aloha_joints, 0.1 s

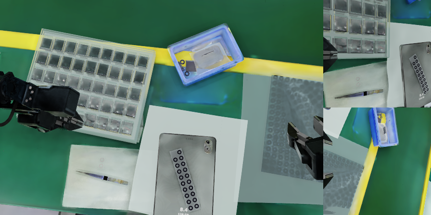R joints -15 -78 61 -134 -77 17 -39, 324 -221 154, 60 22 -77, 34 -94 0, 44. L joints -12 65 -50 -106 5 13 -53, 297 240 70, -8 -49 -87, -99 9 3, 2. Camera 160 36 912, 22 3 -97, 12 -99 0
[-0.207, 1.140, -0.865, -1.850, 0.079, 0.232, -0.928, 0.02, -0.256, -1.360, 1.072, -2.331, -1.339, 0.289, -0.685, 0.41]

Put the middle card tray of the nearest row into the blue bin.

[-0.209, 1.160, -0.836, -1.955, 0.114, 0.352, -0.892, 0.00, -0.256, -1.360, 1.072, -2.331, -1.339, 0.289, -0.685, 0.41]
